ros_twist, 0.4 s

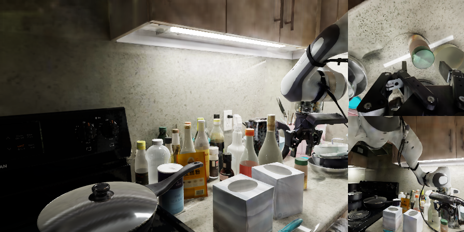R 538 -377 130, 10 -3 -99, 40 92 1, 63. Camera 140 489 396, 81 -57 -13, -58 -82 -3

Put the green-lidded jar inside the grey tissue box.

twist: {linear: {x: 0.004, y: -0.002, z: -0.032}, angular: {x: 0.00, y: 0.00, z: 0.00}}
gripper: {position: 0.062}
